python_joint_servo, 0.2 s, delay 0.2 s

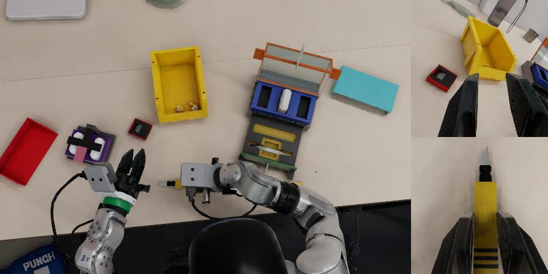R joints -44 -24 43 -20 10 64 38, 233 45 17, 13 65 -75, 98 -19 0, 20. L joints -4 30 21 -39 -75 48 8, 297 143 137, 88 -42 -21, -27 -83 49, 24. Camera 92 33 930, 26 -5 -96, -18 -98 0
right.servo_j([-0.775, -0.420, 0.750, -0.343, 0.177, 1.118, 0.657])
right.gripper.move(0.020)
left.servo_j([-0.071, 0.522, 0.372, -0.673, -1.306, 0.841, 0.144])
left.gripper.move(0.024)

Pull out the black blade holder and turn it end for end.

right.servo_j([-0.820, -0.426, 0.701, -0.429, 0.208, 1.234, 0.677])
right.gripper.move(0.000)
left.servo_j([-0.110, 0.499, 0.372, -0.672, -1.388, 0.850, 0.203])
